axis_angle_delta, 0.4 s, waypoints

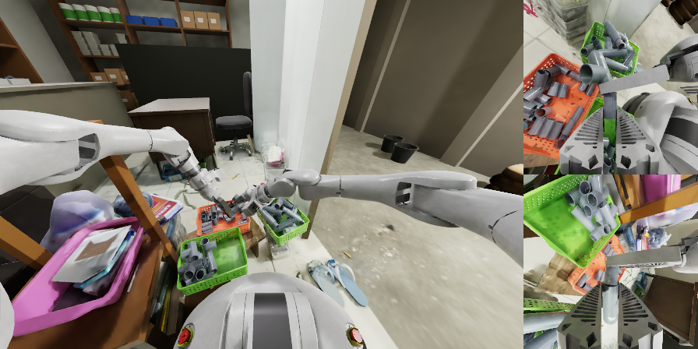R 574 135 228, 39 60 -70, 28 65 70, 36. L 532 176 225, -7 -45 -89, -66 -65 38, 28. Base. Camera 39 23 759, 84 0 -54, 0 -100 0

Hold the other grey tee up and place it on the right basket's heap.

right position: 0.0 0.0 0.0; gripper: 0.0
left position: 0.2 -0.7 0.3; rotation: 0.14 0.36 0.92 11.4; gripper: 0.0
base: 0.0 0.0 0.0
